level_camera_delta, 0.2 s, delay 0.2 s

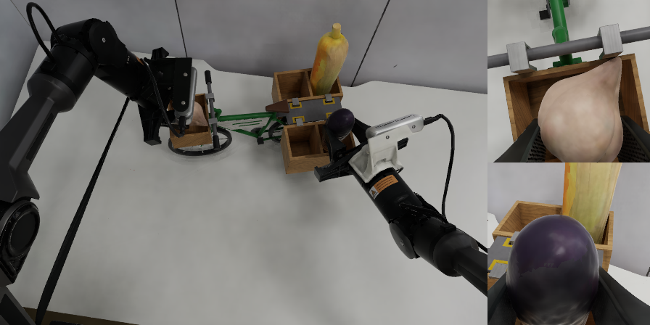R 168 679 328, -38 30 88, 92 1 39, 42. L -107 667 351, 44 90 2, -2 3 -100, 41. Camera 865, 0 93 36, 100 0 0

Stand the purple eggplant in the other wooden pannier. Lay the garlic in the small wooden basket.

R502504498500501499480 L497512497496500501481
